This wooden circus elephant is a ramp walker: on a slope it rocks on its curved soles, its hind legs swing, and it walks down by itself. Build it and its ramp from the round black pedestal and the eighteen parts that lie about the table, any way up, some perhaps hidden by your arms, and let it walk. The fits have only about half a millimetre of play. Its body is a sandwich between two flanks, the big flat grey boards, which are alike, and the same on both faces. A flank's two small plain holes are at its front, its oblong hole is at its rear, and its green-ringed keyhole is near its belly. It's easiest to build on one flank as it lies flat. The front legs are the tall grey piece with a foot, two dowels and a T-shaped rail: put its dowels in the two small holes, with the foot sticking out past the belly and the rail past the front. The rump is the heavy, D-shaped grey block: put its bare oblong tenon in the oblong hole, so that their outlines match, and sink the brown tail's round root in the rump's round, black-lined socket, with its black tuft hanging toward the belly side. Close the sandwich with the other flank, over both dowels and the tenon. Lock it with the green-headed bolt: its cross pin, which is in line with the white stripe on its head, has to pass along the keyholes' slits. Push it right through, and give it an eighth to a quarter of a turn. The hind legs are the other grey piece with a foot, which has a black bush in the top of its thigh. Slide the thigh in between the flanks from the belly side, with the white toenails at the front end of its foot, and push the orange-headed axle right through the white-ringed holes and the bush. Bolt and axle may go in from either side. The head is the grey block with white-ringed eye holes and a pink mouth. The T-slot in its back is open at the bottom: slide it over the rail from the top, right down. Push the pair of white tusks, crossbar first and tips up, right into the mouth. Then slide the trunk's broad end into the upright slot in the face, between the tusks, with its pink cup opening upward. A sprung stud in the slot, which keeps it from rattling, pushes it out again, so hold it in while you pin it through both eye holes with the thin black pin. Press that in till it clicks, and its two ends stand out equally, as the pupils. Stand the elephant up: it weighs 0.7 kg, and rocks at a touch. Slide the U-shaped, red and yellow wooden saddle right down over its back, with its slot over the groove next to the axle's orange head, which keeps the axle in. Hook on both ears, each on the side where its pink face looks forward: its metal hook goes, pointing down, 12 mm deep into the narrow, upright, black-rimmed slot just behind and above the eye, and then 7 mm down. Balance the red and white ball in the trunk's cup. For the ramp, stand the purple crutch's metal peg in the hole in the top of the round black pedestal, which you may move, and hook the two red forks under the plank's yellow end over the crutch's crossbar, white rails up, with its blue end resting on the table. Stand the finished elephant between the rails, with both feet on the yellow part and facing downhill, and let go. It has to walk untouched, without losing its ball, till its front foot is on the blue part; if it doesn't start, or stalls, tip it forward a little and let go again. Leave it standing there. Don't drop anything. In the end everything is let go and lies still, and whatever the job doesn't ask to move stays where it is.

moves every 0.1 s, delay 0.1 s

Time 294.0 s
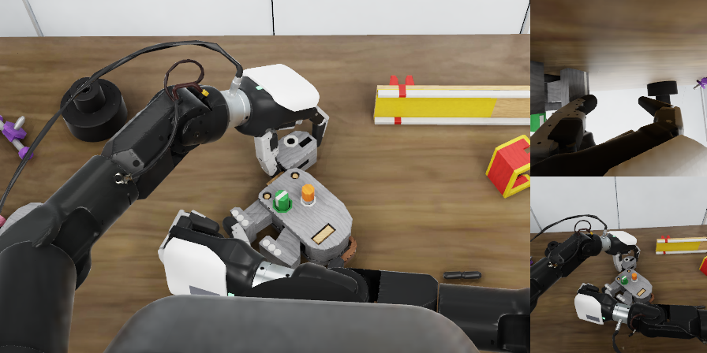C558 R465704358484547587401492486052e562678311 L496709388520596480576498565063e432657326

L496500498
L496504498
L497503499
L498500499e495494502
Le495494502
